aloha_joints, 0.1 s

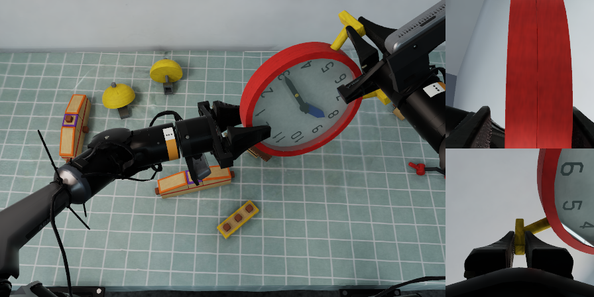R joints 7 64 -65 47 21 -71, 360 -189 422, 90 40 -17, -43 81 -39, 12. L joints -34 87 -53 65 -47 103, 280 -54 296, 27 -96 -8, 88 28 -40, 45. Camera -7 -3 852, 40 0 -92, 1 -100 0
[-0.586, 1.521, -0.921, 1.130, -0.816, 1.793, 0.45, 0.123, 1.116, -1.128, 0.827, 0.360, -1.241, 0.12]

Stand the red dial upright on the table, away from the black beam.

[-0.603, 1.539, -0.940, 1.115, -0.803, 1.805, 0.45, 0.123, 1.116, -1.128, 0.827, 0.359, -1.241, 0.00]
